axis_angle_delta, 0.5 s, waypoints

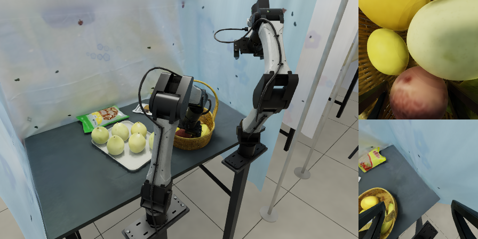R 154 -370 365, 49 -45 -75, -68 -73 0, 97. L 246 -94 47, 40 2 -92, -68 -66 -31, 86. Camera -384 459 719, 62 -53 -58, -65 -76 -1

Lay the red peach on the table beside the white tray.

right position: 0.0 0.0 0.0; gripper: 9.8
left position: -0.1 0.1 0.3; rotation: 0.77 0.23 -0.59 0.5; gripper: 6.8
